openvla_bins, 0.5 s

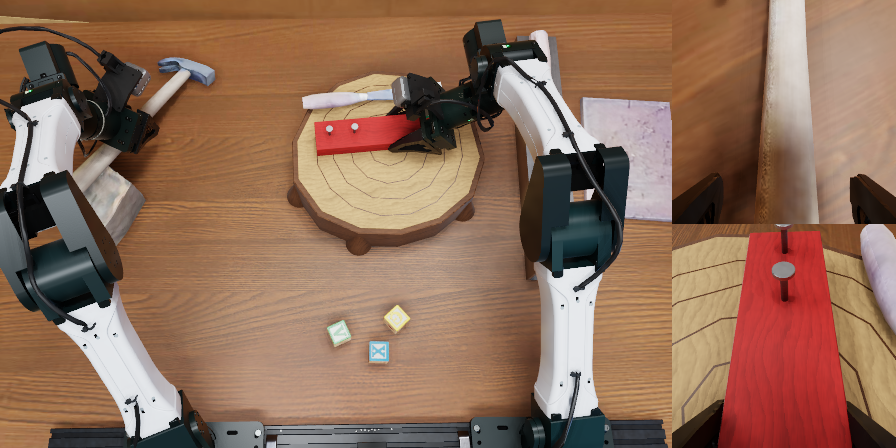R 95 -150 916, -81 25 52, -8 -94 33, 50. L -337 -171 958, 22 -14 96, 90 42 -15, 60. Camera 900, -1 -33 -94

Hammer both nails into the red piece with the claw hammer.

128 128 128 128 128 128 77 128 129 128 127 128 128 136
